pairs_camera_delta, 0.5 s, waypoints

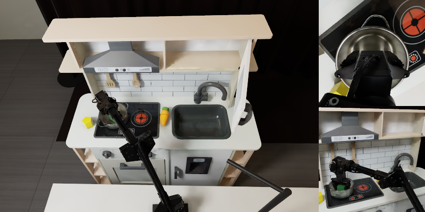R -193 43 996, 16 50 85, 80 44 -41, 49. Camera 831, -4 -62 -79

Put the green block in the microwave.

position x=+0 y=+0 z=+0 rotation rx=+1.0 ry=-0.6 rz=+0.6 grip=+1
